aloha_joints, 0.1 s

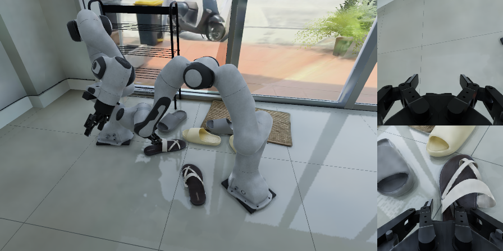R joints 23 35 13 -109 -42 114 122, 43 144 45, 54 -25 -81, -62 -77 -17, 36. L joints -59 -40 -8 -154 -40 110 102, -304 209 325, -44 31 -84, 89 28 -36, 85. Camera -754 -495 894, 71 38 -59, 48 -88 0
[-1.032, -0.691, -0.137, -2.690, -0.703, 1.917, 1.787, 1.00, 0.393, 0.619, 0.226, -1.897, -0.738, 1.992, 2.125, 0.42]

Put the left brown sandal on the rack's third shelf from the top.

[-1.032, -0.691, -0.137, -2.690, -0.703, 1.917, 1.787, 1.00, 0.389, 0.628, 0.218, -1.905, -0.748, 2.014, 2.134, 0.42]
